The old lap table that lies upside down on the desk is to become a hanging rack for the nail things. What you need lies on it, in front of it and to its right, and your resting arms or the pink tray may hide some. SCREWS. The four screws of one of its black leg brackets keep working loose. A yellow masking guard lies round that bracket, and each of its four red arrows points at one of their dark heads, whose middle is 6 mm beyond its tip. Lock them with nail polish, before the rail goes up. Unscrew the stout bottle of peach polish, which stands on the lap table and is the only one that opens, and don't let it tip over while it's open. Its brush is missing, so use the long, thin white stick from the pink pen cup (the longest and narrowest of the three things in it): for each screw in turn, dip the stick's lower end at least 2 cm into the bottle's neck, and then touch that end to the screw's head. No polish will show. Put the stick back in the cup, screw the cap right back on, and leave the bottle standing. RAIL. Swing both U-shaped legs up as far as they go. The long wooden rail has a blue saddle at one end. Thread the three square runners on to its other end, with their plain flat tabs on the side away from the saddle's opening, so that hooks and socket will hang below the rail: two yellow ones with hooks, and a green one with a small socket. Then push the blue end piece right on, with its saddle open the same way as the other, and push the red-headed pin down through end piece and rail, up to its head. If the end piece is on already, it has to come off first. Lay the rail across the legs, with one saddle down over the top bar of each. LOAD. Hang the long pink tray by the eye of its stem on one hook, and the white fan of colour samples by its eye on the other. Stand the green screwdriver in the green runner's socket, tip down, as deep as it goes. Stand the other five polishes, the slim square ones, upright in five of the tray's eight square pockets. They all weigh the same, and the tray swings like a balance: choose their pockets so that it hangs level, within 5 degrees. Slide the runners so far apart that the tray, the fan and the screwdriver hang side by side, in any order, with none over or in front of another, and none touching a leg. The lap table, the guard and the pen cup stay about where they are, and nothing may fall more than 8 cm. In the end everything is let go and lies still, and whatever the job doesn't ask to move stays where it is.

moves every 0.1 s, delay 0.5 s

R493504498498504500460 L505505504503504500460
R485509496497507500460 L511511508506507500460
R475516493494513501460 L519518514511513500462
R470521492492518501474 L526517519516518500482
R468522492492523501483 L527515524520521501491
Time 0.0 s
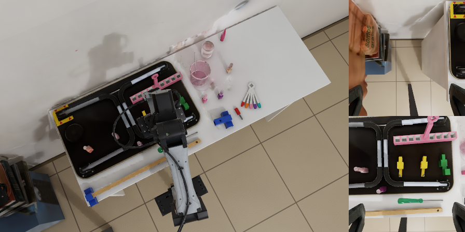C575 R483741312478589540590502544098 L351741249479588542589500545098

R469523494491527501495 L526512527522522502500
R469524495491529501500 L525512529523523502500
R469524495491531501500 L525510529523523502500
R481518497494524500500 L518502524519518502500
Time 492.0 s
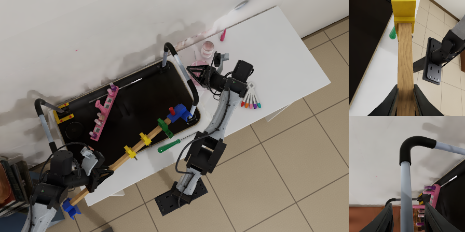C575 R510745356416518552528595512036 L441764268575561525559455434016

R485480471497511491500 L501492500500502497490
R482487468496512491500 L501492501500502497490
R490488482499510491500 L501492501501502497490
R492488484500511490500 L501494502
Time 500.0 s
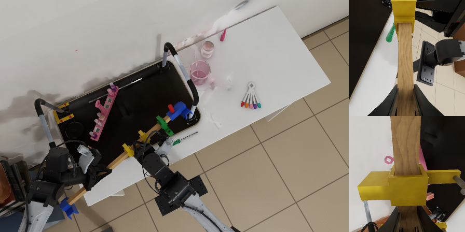C575 R463762292443549566533587464016 L441762269577560523558451435016

R500494501 L498506497497499502500
R500489501503501504490 L497510495496499502500
R499489501503501504490 L497510495496499502500
R499489501503501504490 L490505493496499502500
R499491502503501503490 L483500491496499502500
R499492502502501503490 L479494490496499502500
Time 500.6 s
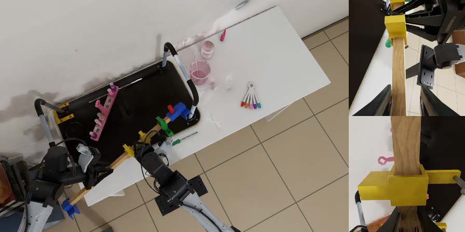C575 R463765292444553564536585462016 L442759270578557525556453432033

R499493502502501502490 L476486491
R499494501 L482470490501499501500
R499496501 L487461488502498501500
R499497500 L491454486503496501500
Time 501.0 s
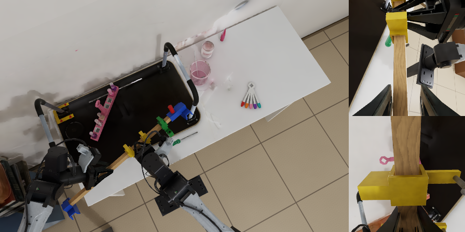C575 R463763292444551565535586463016 L439760269577559523557451434033

R499497500 L491453486503494502500
R499498499 L490456487501492503500
R499498499 L490471490499491504500
R495484499501500501490 L489465489499488505500
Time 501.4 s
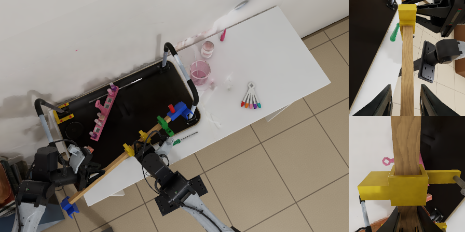C575 R463763292444550567534587463016 L434752268576559526559453434033

R491471500501500502490 L487456487500485506500
R485454500502501502490 L484451488504482507500
R483447501502503501490 L482457487506480508500
R486455502501504499490 L480480489503479508500
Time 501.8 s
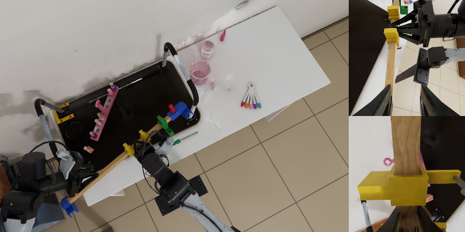C575 R463762292444549567533587464016 L433737265575557533561458433033

R491464505500506499490 L479493495503479508500
R496474506500507497490 L478500500503480507500
R497483514502508498490 L476500502505478508500
R495486522505509500490 L475498504508476508500
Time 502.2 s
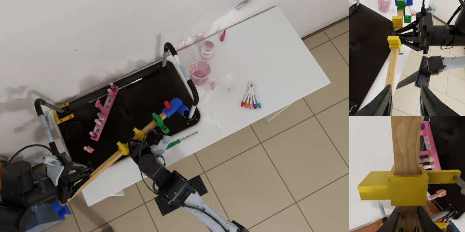C575 R457746292439542567529591469016 L430721262568557547571467438033

R496496535508510502490 L474495505511475509500
R496498545511511505490 L472494507512474508500
R495500550514511507490 L473498511511476507500
R492502549515509507490 L475504515509479505500
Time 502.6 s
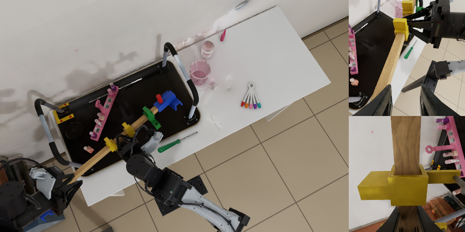C575 R452730293439537570524593472016 L425718258555559559582474449033

R489499547516506508490 L478511518507483504500
R489493546517506509490 L481513518506486503500
R491490545517505509490 L483513517507488502500
R492490544517504509490 L485511516507489502500
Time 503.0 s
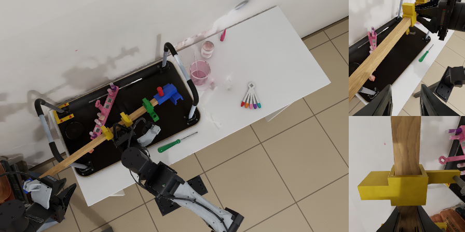C575 R451730305447530580517596476016 L421717256539556573591486462033

R502494542514503507490 L485510516508490501500
R509497540512501505490 L484509516508490501500
R514499534509500503490 L484510516508490501500
R514502530507498501490 L484510516508490502500
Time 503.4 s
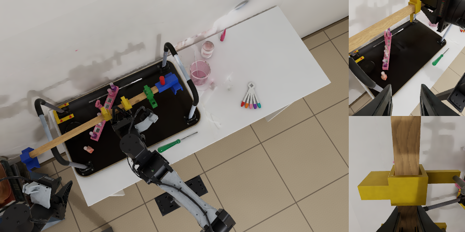C575 R448731320454516587508599486016 L417723258529556578595491471033

R509505522505496499490 L484510516508490502500
R506508517503495498490 L483510516507490502500
R501514508502495498490 L483510515507490502500
R498518503502495497490 L484508514508491502500
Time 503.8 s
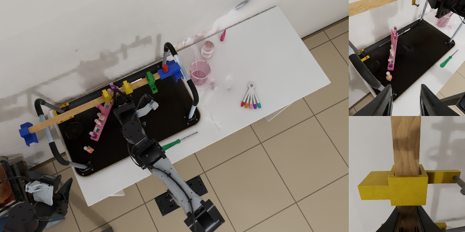C575 R452730334460504592500600496016 L414729260524554581597493475033

R497518500501496497490 L486504512507492502500
R498519500500497497490 L487502511507492502500
R500518501500498497490 L488501511507493502500
R500517501501498497490 L487504510506493502500
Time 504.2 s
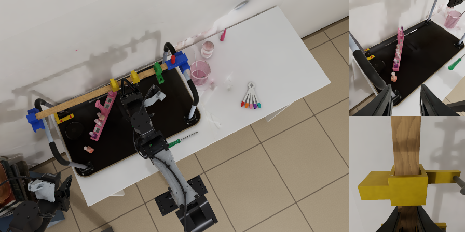C575 R455730341460500592498600499016 L411735263519552583598495480033

R501518501500498497490 L488503509505493502500
R501516501500498497490 L488502509505493502500
R501513501500499497490 L488502508505493502500
R501511501500499497490 L488504508505493502500
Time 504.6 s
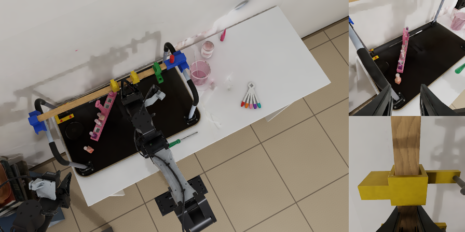C575 R455733341458500591498600500016 L410739265516549585599497484033

R501511501500499497490 L489501507505494502500
R501512501500499497490 L490498506504495501500
R501512501500499497490 L490496506504495501500
R501511501499499497490 L491496505504495501500
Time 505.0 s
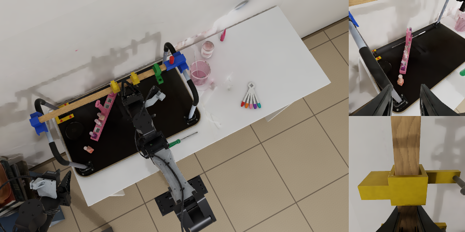C575 R454735341458499591498600500016 L408741266513548587599498486033

R501506500 L492497504503496501500
L492497504503496501500
L493499503502496501500
L495499502501497501500
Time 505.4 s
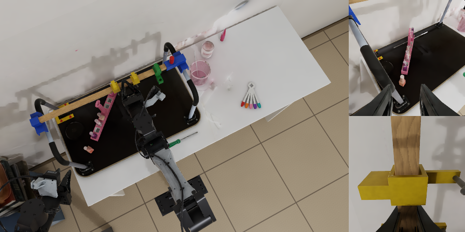C575 R455737341457500590499600500016 L408742267512547587599498487033

L498500501
hold
hold
hold
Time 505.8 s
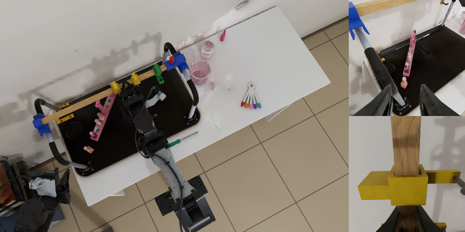C575 R455738341457501590501600500016 L406741267509545589599499490033

hold
hold
R501503499
R502507499500500501490
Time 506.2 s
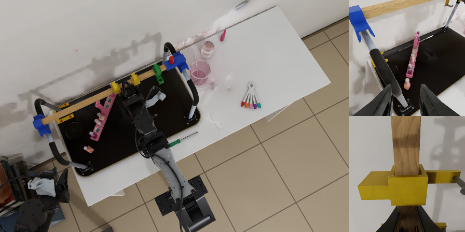C575 R455738341457501590501600500016 L405741268507545589600500492033

R501509499
R501506500
R499501500502499503490
R499500501502499503490
R498503501502499503490
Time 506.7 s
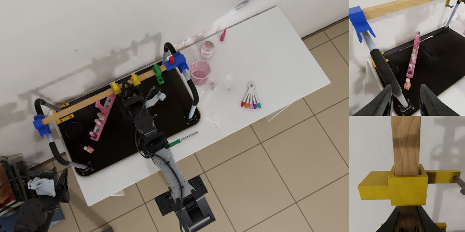C575 R455740341457503590502600498016 L405741268507545589600500492033

R498506502
R498507502
R498508503
R498507503
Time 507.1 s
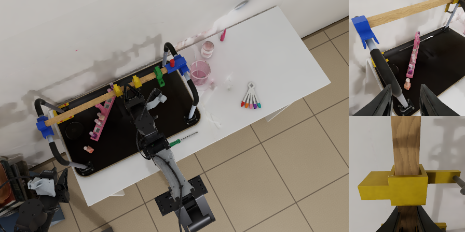C575 R455743340457502590502600499016 L405741268507545589600500492033

R498507503
R498507502
R498506502
R498505502
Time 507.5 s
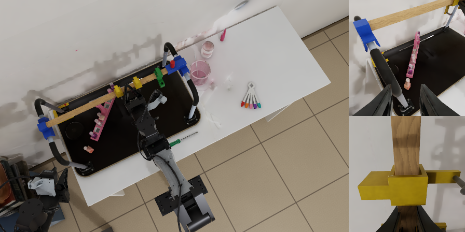C575 R456745340456501590501600499016 L405741268507545589600500492033

R498505503
R497505503
R498505502
R499504501
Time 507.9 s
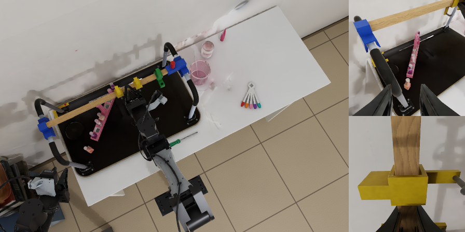C575 R456745340456499590499600500016 L405741268507545589600500492033

R499504501
R499504500
R499504500
R500503500
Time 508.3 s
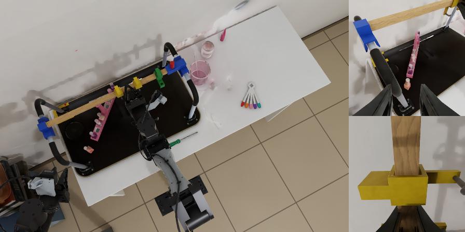C575 R455745341456499590499600501016 L405741268507545589600500492033

R499503500
R499503500
R500503500
R500503500
R500503500
R500503500
R500503500499500499522
R500503500499500499522
R500503500499500499519
R500503500
R500503500
R500503500
R488502495
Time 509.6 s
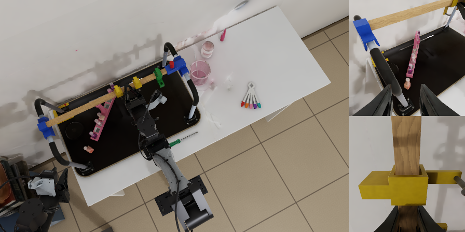C575 R455746341456499590499600501036 L405742268507545589600500492033

R477502490
R467501485
R466500486
R469497488500504499500
R471495489500505499500
R472495489501505499500
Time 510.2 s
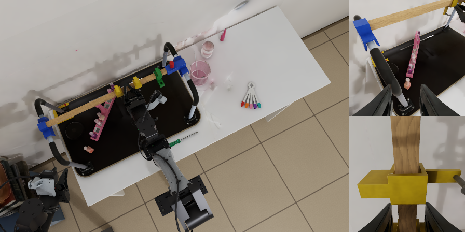C575 R452746339455499589499600500037 L405742268507545589600500492033

R474496490501505499500
R483498495500505499500
R486496496501504500500
R488494496501504501500
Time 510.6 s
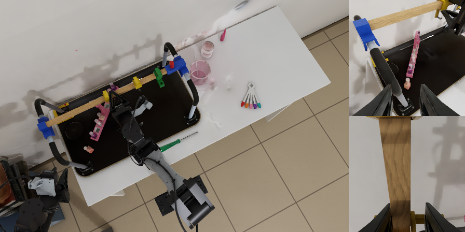C575 R439746333452500588500600499037 L405742268507545589600500492033

R486495495
R486495495
R490495497
R492495498
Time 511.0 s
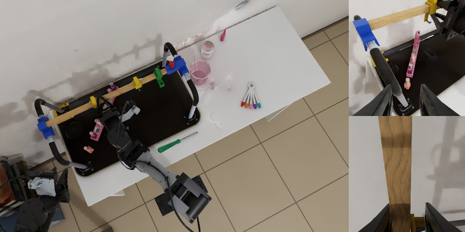C575 R431747330454501589501600499037 L405742268507545589600500492033

R492495498
R493494498
R492494497
R492494497
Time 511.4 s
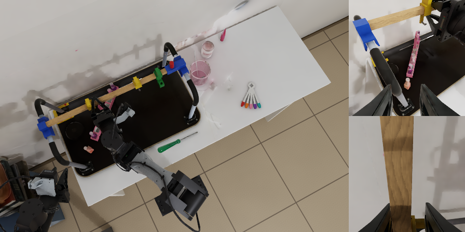C575 R427747328454502589501600499037 L405742268507545589600500492033

R492495497
R494495498
R496495499
R497494500
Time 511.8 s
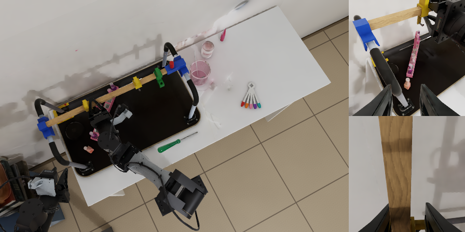C575 R425747327455502589501600499037 L405742268507545589600500492033

R497494500
R497495500
R498496500
R499497500
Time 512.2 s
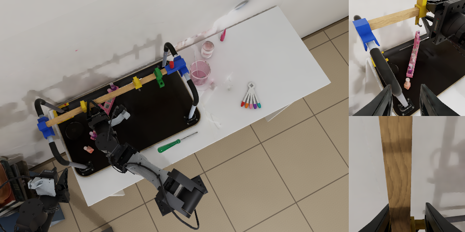C575 R424747327455502589501600499037 L405742268507545589600500492033

hold
hold
hold
hold
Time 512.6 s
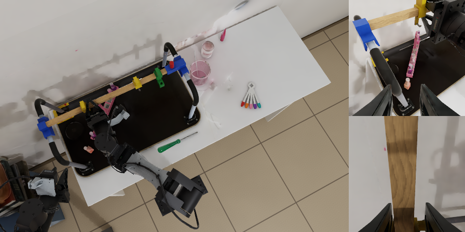C575 R423746327456501590500600500037 L405742268507545589600500492033

hold
R505500503
R509500506
R513500496
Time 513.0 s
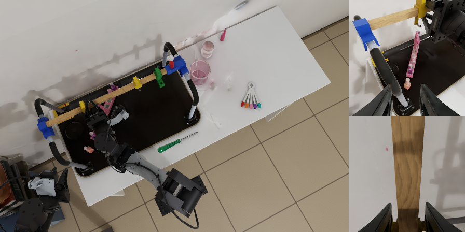C575 R424745327456500590500600500037 L405741268507545589600500492033

R516500485
R519501475
R519502470
R515508478502499496500
R513515488504498492500
R510521499509496487491
R507520503513493485491
R505517506517491484495
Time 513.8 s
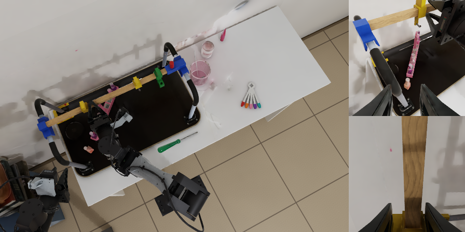C575 R427743321455498589498600502037 L405741268507545589600500492033

R501517506519489483500
R499516503520487482500
R498513501521486483500
R498510500521486483500
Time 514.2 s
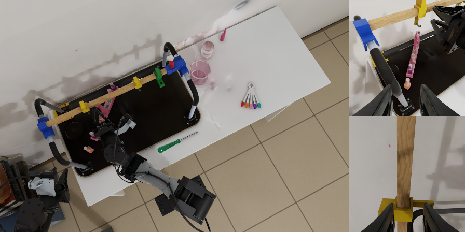C575 R430748319452497588508599507029 L405741268507545589600500492033

R498510499521486483500
R498511498521486483500
R498513498521485482500
R498515497521485482500
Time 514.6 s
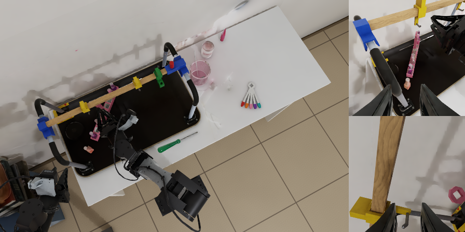C575 R431755322444493583524594524029 L405741268507545589600500492033

R499515497521485482500
R499516496521485482500
R499517496521485482500
R499517496521485482500
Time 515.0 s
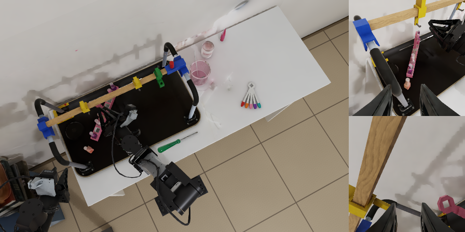C575 R430759325434490574536582543029 L405741268507545589600500492033

R498516496521485482500
R498514498521485483500
R498513499522485483500
R499516499521486483500
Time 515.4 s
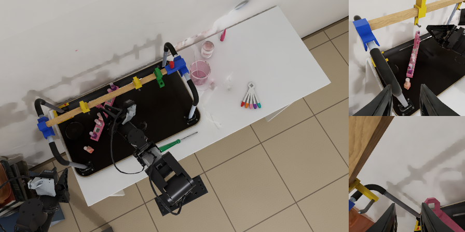C575 R430766327423491563545563564029 L405741268507545589600500492033

R500518499520486482500
R500521499519486481500
R500524500518487481500
R501529500514488482500
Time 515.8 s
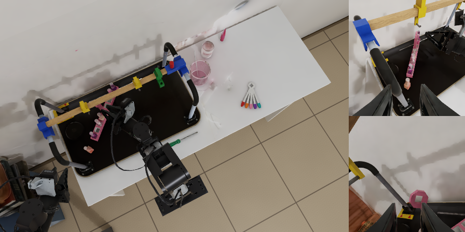C575 R430770328415494553545544577029 L405741268507545589600500492033

R502531500510490485500
R503529500507492487500
R503522499503494491500
R504518499501495494500
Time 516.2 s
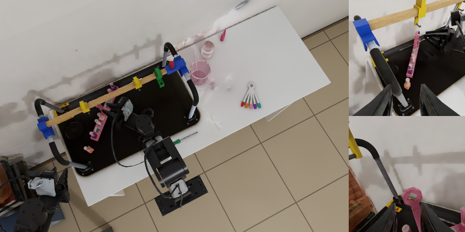C575 R429773330409498542541518589029 L405741268507545589600500492033

R504516499500496495500
R505518501499497496500
R505517501498498496500
R505517502498498497500
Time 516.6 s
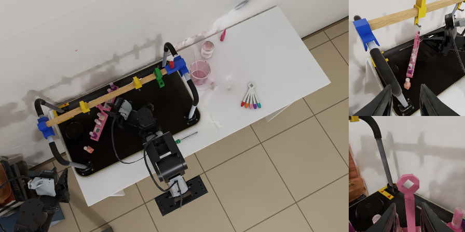C575 R429779331407505535535502593029 L405741268507545589600500492033

R505514501498498497500
R505511500497499498500
R505507499497499499500
R504507499496499499500
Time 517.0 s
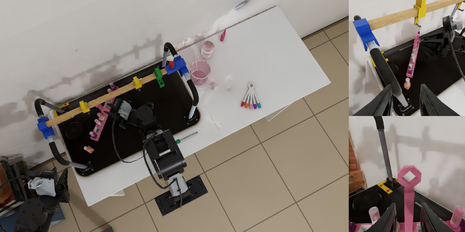C575 R429782331406508533533497594029 L405741268507545589600500492033

R505507499496499499500
R505507499496499499500
R504507499496500499500
R502506498496500500500
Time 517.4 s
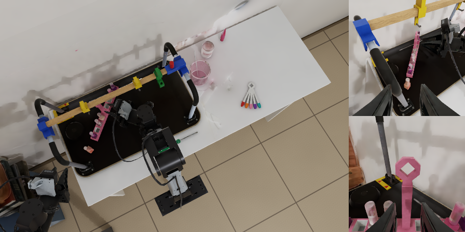C575 R429783332406509532532496595029 L405741268507545589600500492033

R501505497497500500500
R501504498
R501502498
R501501498
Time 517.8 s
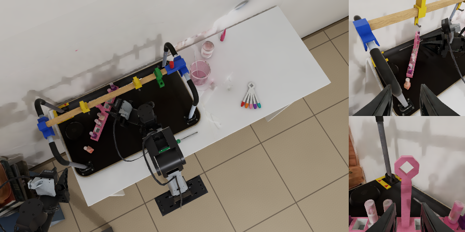C575 R429784332406509532532496595029 L405741268507545589600500492033

hold
hold
hold
hold
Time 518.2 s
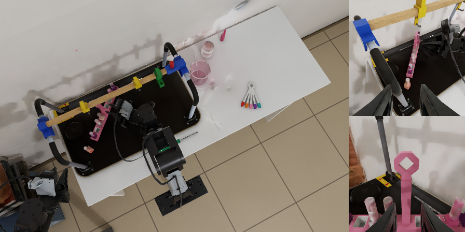C575 R430785331406510532532498595029 L405741268507545589600500492033

R500498501
R500498501
R500498501
hold
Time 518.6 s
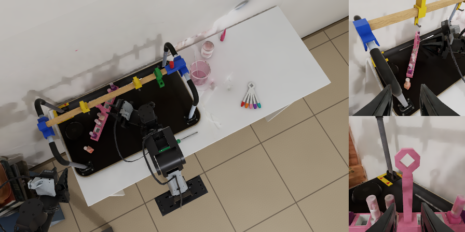C575 R430786331406511532532499595029 L405741268507545589600500492033

R491499503
R484500504
R479500506500499500500
R482500505
R484500505
R486503505
R485504504
R485505504
R486504504
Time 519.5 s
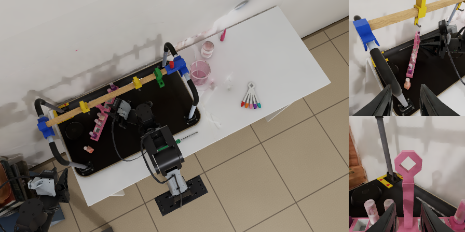C575 R426785332405510530530498595029 L405741268507545589600500492033

R487504505
R487503504
R489503503
R492503502
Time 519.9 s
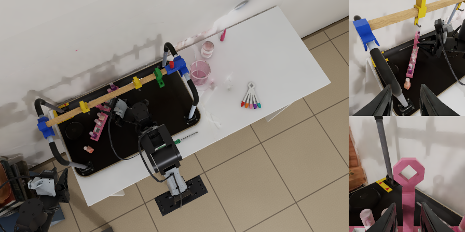C575 R423785333405510530530499595029 L405741268507545589600500492033

R494503502
R495503501
R494503501
R494503501
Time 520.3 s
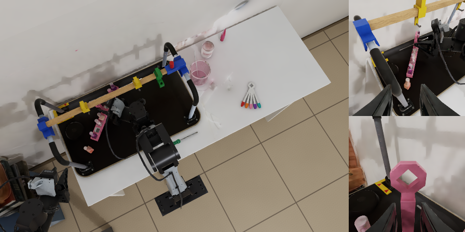C575 R421785334405510530530499595029 L405741268507545589600500492033

R495502501
R497502501
R499501501
hold
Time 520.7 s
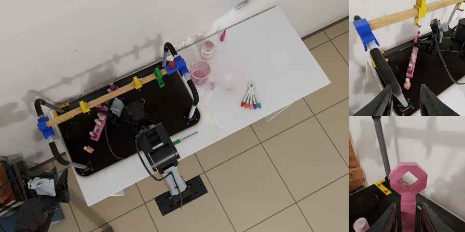C575 R420786334405510531531499595029 L405741268507545589600500492033

hold
hold
hold
R500499499501500501472
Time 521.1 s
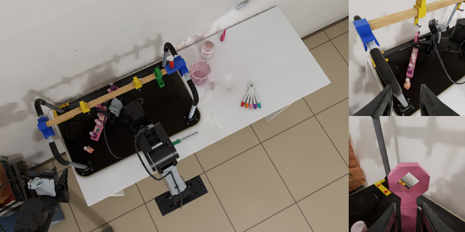C575 R419786335405511531531499595029 L405741268507545589600500492033

R500499500501500501472
R500499500501500501488
R500499499501500500488
R500499499501500500487
R500493499
